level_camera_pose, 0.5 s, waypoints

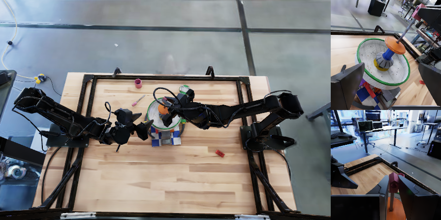R 6 740 392, -74 25 62, 65 1 76, 12. L -83 808 336, 72 35 60, 69 -45 -57, 79. Camera 1024, 1 91 42, 100 -1 0
R502685348426525562565501576012 L479702334572535560569455443079

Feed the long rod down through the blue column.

R502687348426526562565500576000 L479702334572535560569455443080
